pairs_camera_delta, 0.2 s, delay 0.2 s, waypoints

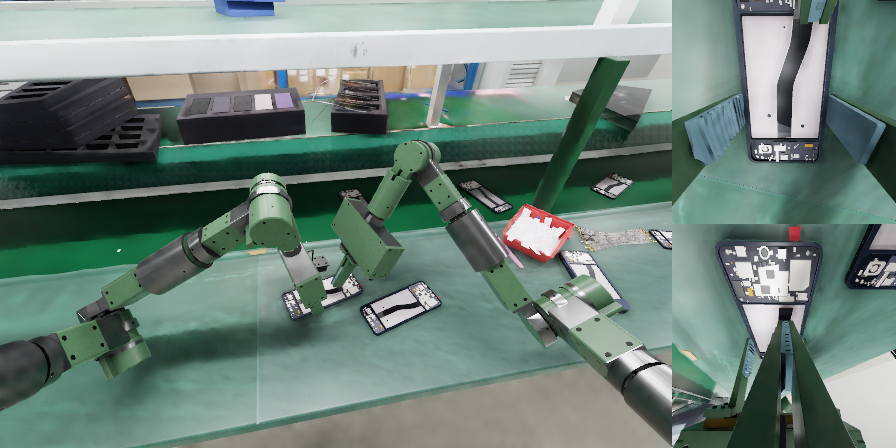R 6 115 653, -41 80 44, 44 60 -67, 0. L -54 146 658, 15 68 71, 43 60 -67, 70. Base. Camera 565, 1 -75 -66

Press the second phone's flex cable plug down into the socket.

R: position x=+0 y=+2 z=+2 rotation rx=+0.0 ry=-0.1 rz=-0.3 | L: position x=+0 y=+3 z=+2 grip=-41 | base forward=+0 left=+0 turn_left=+0.1
